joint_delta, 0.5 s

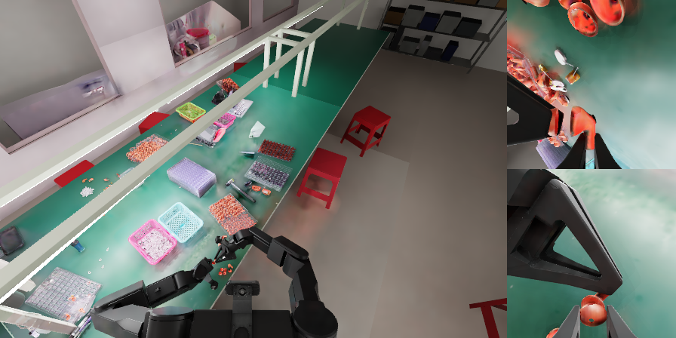R joints -50 3 76 -51 -67 63 36, 346 149 53, -47 75 -47, 87 31 -37, 17. L joints 20 -53 -61 122 -49 -43 -29, 340 184 45, 71 -27 -66, -36 66 -66, 5. Camera -76 -22 1215, 66 -1 -75, 1 -100 1

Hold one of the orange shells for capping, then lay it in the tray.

R507493500503506495497496 L500499500499500501500495
